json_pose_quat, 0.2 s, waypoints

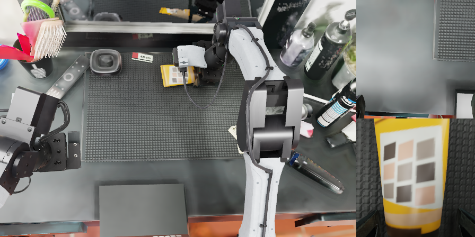R 495 -152 20, 12 39 -91, 98 8 16, 70. L 233 177 172, 34 4 -94, 6 -100 -2, 98. Camera 9 -16 864, 38 -9 -92, -5 -100 8
{"right": {"position": [0.495, -0.152, 0.020], "rotation": [0.085, -0.652, -0.729, -0.188], "gripper": 0.070}, "left": {"position": [0.233, 0.177, 0.172], "rotation": [0.015, -0.984, -0.026, -0.175], "gripper": 0.098}}

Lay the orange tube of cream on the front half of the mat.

{"right": {"position": [0.490, -0.153, 0.021], "rotation": [0.078, -0.656, -0.728, -0.182], "gripper": 0.057}, "left": {"position": [0.242, 0.198, 0.195], "rotation": [0.011, -0.982, -0.001, -0.188]}}
